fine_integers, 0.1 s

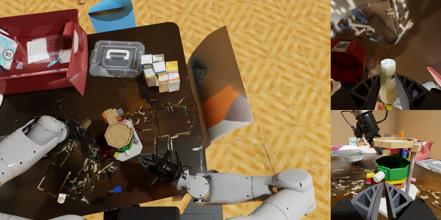R 291 69 150, 49 86 -18, 87 -49 2, 4. L 419 329 141, 38 -15 -91, 61 78 12, 28. Camera 69 -40 1194, 38 2 -92, 1 -100 -1
29127,6863,14995,-17351,-10290,-14660,386,41908,32872,14069,9175,25610,-215,2795

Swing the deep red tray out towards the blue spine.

29129,6847,15011,-17345,-10279,-14681,308,39255,27561,12037,12401,25537,-1317,0
